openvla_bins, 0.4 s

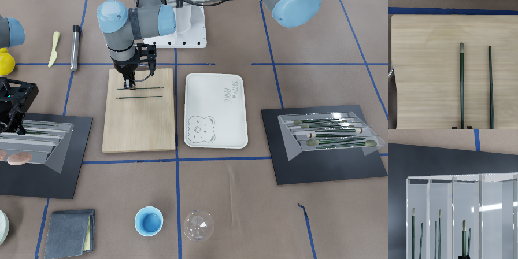R -520 4 749, -7 63 77, -4 77 -63, 4. L -223 -159 898, -7 41 91, 8 91 -40, 14. Camera 808, 6 -41 -91

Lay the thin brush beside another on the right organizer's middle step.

128 129 130 128 128 128 5 128 129 129 128 128 128 41
